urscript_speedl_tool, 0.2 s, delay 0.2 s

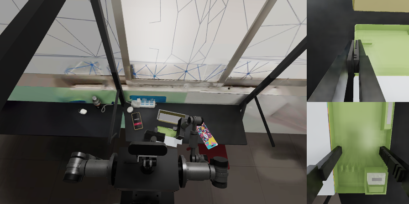R 223 1325 491, -20 98 4, 21 0 98, 57. L 64 1322 522, 15 73 66, 98 -1 -21, 2. Camera 1361, 2 85 52, 100 -3 0

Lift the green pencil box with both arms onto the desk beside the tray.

speedl(in_tool([0.000, 0.000, 0.000, 0.00, 0.00, 0.00]), a=5) # right
rq_move(112) # right
speedl(in_tool([0.003, -0.001, 0.000, 0.00, 0.00, 0.00]), a=5) # left
rq_move(207) # left
